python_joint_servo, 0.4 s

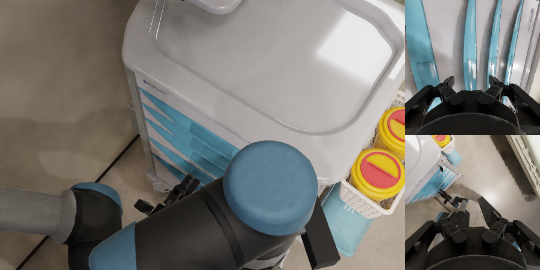R joints -205 -116 116 -88 -90 17, 328 -254 308, -2 1 -100, -66 -75 1, 85. L joints -228 39 36 -278 -48 -72, 599 32 -310, 96 -6 29, -29 -2 96, 85. Camera 174 -299 973, 38 27 -88, 58 -81 0
right.servo_j([-3.571, -2.030, 2.020, -1.543, -1.572, 0.292])
right.gripper.move(0.085)
left.servo_j([-3.980, 0.677, 0.628, -4.848, -0.834, -1.261])
left.gripper.move(0.085)

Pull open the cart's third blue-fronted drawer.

left.servo_j([-3.976, 0.692, 0.599, -4.867, -0.828, -1.263])
